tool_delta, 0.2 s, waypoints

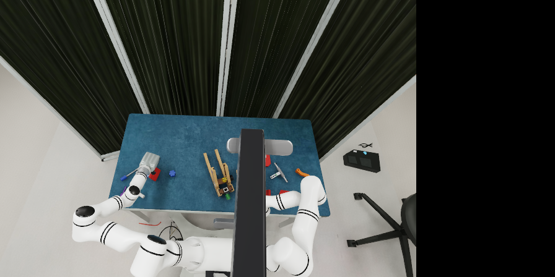R 226 1142 413, 22 97 -1, -31 8 95, 65, tips -9 61 134, -8 144 141, -15 90 84, -33 89 79, -52 94 76. L -279 1166 443, 1 100 -5, 17 5 98, 39, tips -7 63 136, -5 124 143, 5 84 86, 23 85 82, 42 91 79. Camera 1268, 1 88 48, 100 -1 0

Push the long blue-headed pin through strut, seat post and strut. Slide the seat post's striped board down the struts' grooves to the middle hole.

R497503503499502505507t500501500i500499500r500500500 L510497501499499495508t500500500i500500500m500500500r500500500
